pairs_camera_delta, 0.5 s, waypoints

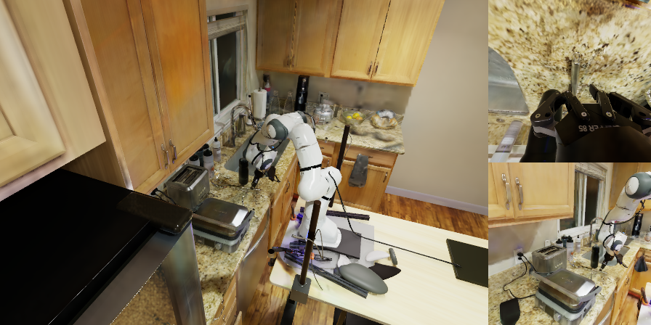R 59 164 1908, -36 75 56, -20 53 -83, 44. Camera 1226, 0 -84 -55

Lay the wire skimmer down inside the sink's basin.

position x=-15 y=+20 z=+30 rotation rx=+0.2 ry=+0.0 rz=+0.4 grip=+1
